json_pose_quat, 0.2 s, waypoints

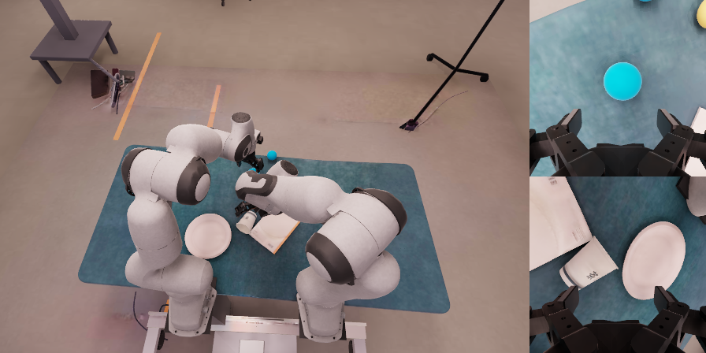R 291 51 140, -10 47 -88, -47 76 45, 84. L 523 60 116, -1 -4 -100, -38 -93 4, 85. Camera -198 -39 1205, 53 2 -85, 4 -100 0
{"right": {"position": [0.291, 0.051, 0.140], "rotation": [0.011, -0.249, 0.937, 0.245], "gripper": 0.084}, "left": {"position": [0.523, 0.060, 0.116], "rotation": [0.019, 0.981, -0.191, -0.002], "gripper": 0.085}}

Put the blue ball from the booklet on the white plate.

{"right": {"position": [0.291, 0.051, 0.141], "rotation": [0.012, -0.247, 0.937, 0.248], "gripper": 0.085}, "left": {"position": [0.542, 0.040, 0.114], "rotation": [-0.002, 0.980, -0.200, -0.002]}}
